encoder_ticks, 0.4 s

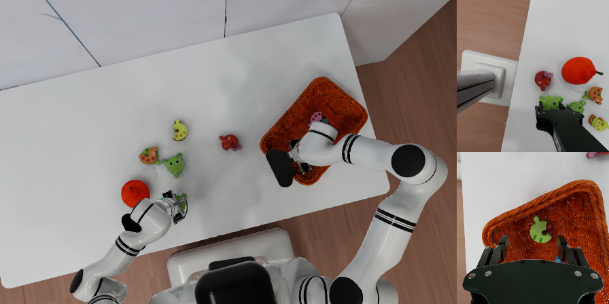R joints 72 59 7 95 99 -50 -51, 307 -248 138, 1 -1 -100, 98 21 0, 62. L joints -25 -115 -61 -98 -30 95 26, 260 112 51, 8 -10 -99, 98 21 5, 49. Camera 198 -24 1417, 13 -3 -99, -22 -97 0
2866,2719,2129,3124,3177,1478,1472,62,1768,738,1358,928,1707,3125,2348,49

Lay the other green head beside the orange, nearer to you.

2866,2719,2129,3124,3177,1478,1472,63,1795,720,1378,973,1726,3082,2204,38
